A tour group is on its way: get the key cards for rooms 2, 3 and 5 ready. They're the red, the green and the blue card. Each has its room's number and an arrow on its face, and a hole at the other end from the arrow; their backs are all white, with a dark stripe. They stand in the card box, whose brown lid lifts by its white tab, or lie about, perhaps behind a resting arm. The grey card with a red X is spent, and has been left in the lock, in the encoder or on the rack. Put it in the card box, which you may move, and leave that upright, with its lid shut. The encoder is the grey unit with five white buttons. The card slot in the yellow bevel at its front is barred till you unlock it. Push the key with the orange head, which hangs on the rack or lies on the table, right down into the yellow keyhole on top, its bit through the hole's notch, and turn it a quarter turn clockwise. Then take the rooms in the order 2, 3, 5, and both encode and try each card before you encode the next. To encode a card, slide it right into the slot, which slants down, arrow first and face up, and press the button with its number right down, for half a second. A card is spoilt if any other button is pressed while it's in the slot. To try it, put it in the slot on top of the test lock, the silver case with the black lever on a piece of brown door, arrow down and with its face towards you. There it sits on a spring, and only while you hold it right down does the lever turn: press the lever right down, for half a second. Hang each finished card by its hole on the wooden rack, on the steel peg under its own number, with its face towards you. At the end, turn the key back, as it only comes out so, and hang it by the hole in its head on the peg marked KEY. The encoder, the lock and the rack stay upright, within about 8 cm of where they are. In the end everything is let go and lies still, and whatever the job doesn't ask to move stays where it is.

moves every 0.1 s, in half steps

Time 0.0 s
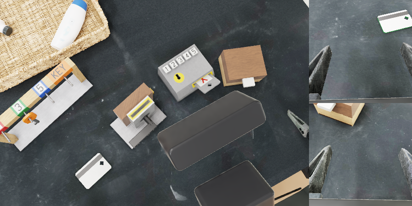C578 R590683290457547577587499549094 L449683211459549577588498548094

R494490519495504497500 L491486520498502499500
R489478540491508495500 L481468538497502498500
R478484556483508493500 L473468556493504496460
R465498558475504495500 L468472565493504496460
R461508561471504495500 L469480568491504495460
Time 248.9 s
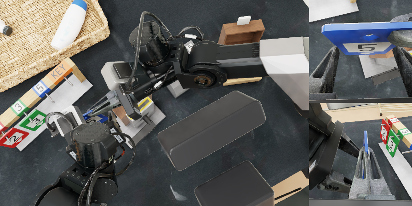C578 R463646276414519453455513588004 L464663274479573566586482547067

L500506500499500502460
L500506500497502501460
L500506500497502501460
L500504500499500502460
L500504500500500500460
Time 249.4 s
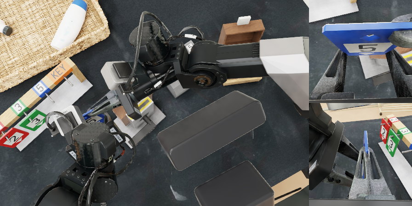C578 R463647276414520454455514588004 L463663275479573566586482547054

hold
hold
hold
hold
R500500500500500500514
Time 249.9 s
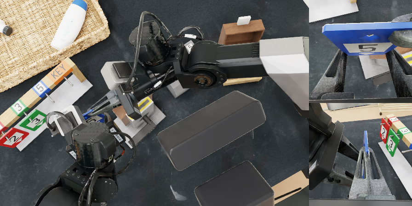C578 R463647276414520454456514589005 L463664275479572566586482547054

R500500500500500500508
R500498500500500500505
hold
hold
hold
R507500504
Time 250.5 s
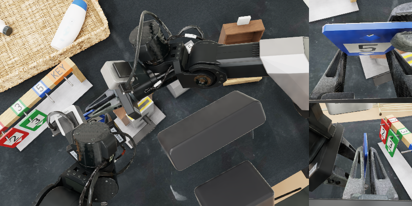C578 R463647276414519454456514589012 L464664275479573565587483547054

R514498508
R531494515
R542488523
R546490537503504499500
R544496548505506496500
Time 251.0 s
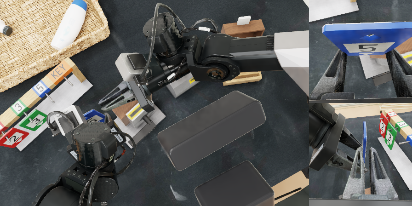C578 R471647281414521454456514589012 L464664275479573565587483547054

R549502555505506491500 L488510505500496504490
R553504557503504490500 L476522510499492506490
R553502557503506490500 L471528511499490506490
R553502557505508491487 L463542516499488511490
R555502554505506491487 L454550518498484512490
